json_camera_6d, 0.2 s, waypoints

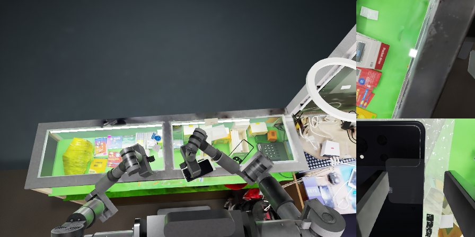R 62 263 1277, 1 45 89, -40 -82 42, 39. L -155 247 1246, 19 36 91, 37 83 -41, 80. Camera 1314, -1 -44 -90
{"right": {"position": [0.062, 0.263, 1.277], "rotation": [-0.916, 0.362, -0.171, -0.401, -0.817, 0.416], "gripper": 0.039}, "left": {"position": [-0.155, 0.247, 1.246], "rotation": [0.907, -0.419, -0.027, 0.373, 0.834, -0.407], "gripper": 0.080}}

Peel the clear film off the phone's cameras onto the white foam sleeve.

{"right": {"position": [0.096, 0.219, 1.297], "rotation": [-0.901, 0.391, -0.186, -0.433, -0.803, 0.410], "gripper": 0.032}, "left": {"position": [-0.124, 0.248, 1.246], "rotation": [0.907, -0.420, -0.027, 0.373, 0.834, -0.407], "gripper": 0.080}}
